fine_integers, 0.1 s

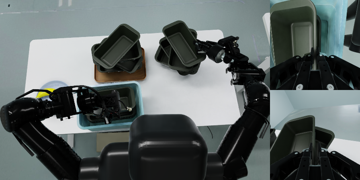R 591 -291 225, 75 46 -47, 39 -89 -26, 15. L 269 146 181, 9 -22 -97, -99 -9 -7, 8. Camera 6 41 1227, 33 -1 -94, -5 -100 -1
59075,-29066,22463,-23622,-3031,-12969,1550,26878,14616,18144,22181,-20474,3279,833

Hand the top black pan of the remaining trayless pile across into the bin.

59217,-28734,22604,-23609,-3082,-12975,0,26454,14666,14629,22133,-20499,3060,0
